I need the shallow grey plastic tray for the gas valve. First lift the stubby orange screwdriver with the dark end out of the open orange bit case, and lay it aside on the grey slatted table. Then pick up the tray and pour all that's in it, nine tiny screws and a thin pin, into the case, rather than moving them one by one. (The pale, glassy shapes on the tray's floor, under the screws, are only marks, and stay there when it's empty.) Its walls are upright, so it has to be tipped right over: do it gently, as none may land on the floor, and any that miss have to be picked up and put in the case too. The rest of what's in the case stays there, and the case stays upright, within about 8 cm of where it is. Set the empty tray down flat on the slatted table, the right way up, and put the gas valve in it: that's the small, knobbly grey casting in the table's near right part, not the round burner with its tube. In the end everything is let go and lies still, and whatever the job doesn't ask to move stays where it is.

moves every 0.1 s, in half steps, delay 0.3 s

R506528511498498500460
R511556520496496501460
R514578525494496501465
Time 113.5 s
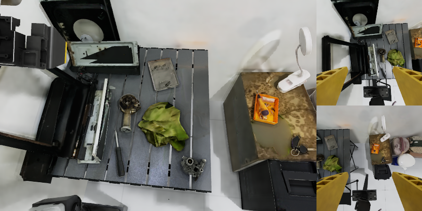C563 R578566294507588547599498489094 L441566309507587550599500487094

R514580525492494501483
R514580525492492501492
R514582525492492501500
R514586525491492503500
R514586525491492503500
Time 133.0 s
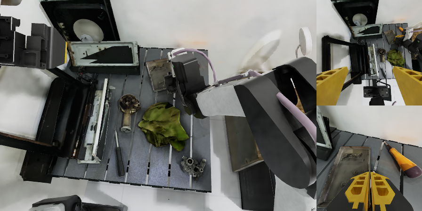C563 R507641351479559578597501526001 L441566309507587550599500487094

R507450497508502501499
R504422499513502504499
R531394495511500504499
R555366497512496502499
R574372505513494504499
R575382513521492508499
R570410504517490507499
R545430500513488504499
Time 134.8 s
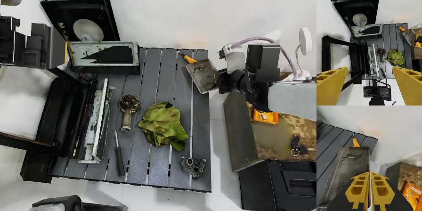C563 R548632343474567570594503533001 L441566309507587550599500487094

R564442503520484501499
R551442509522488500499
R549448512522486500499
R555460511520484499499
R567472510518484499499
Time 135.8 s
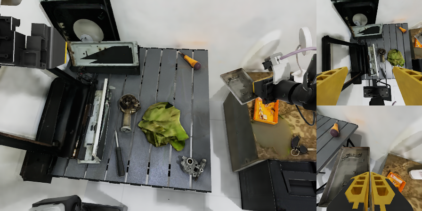C563 R575637337466566567591506541001 L441566309507587550599500487094

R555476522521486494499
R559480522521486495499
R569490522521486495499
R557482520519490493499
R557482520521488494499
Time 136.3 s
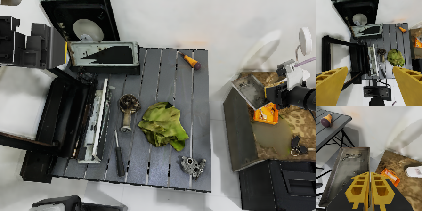C563 R586644335461565565589507546001 L441566309507587550599500487094

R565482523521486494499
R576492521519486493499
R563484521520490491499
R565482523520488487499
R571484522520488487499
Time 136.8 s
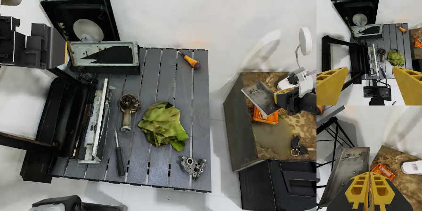C563 R598653333457564563587510549001 L441566309507587550599500487094

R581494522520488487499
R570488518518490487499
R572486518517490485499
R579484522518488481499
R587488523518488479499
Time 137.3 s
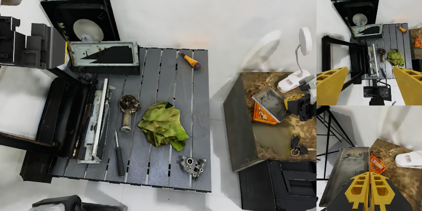C563 R611661331455564562585508553001 L441566309507587550599500487094

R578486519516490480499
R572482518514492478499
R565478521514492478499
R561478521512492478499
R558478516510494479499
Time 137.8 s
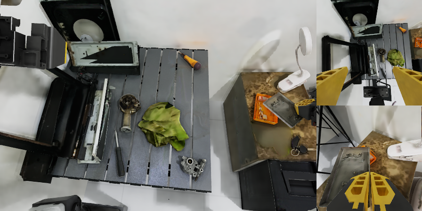C563 R622666330455566560582504557001 L441566309507587550599500487094

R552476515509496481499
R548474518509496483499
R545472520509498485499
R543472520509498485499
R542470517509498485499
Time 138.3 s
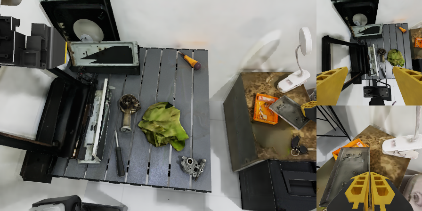C563 R628669329456568559579498561001 L441566309507587550599500487094

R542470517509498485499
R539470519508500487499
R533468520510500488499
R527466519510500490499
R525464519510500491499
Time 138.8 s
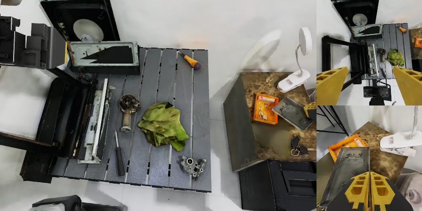C563 R632670329458570558578496562001 L441566309507587550599500487094

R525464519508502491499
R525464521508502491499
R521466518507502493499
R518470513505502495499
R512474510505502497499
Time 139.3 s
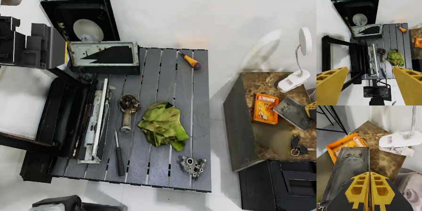C563 R633670329458570558578494563001 L441566309507587550599500487094

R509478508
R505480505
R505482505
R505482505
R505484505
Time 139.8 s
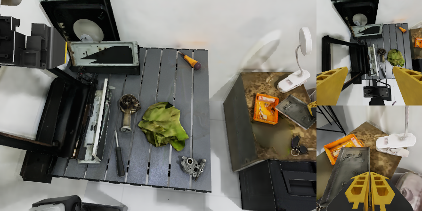C563 R634669330460570559578492562001 L441566309507587550599500487094

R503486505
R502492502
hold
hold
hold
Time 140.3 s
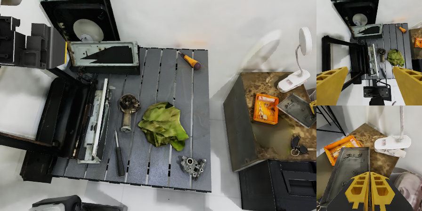C563 R635667331461569560578491562001 L441566309507587550599500487094

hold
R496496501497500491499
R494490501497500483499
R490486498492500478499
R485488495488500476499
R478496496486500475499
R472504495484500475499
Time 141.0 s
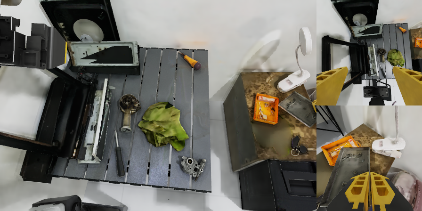C563 R637663331466571562578484561001 L441566309507587550599500487094

R470504495483500471499
R471500493481500466499
R466496494478502460499
R466494494478502454499
R465496494478504452499
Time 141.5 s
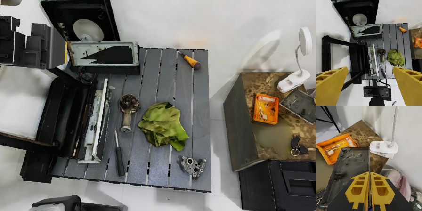C563 R634658332481578560573470562001 L441566309507587550599500487094

R465500490476506451499
R464506486476508451499
R466508486474508449499
R464510486475508447499
R466510486477510445499
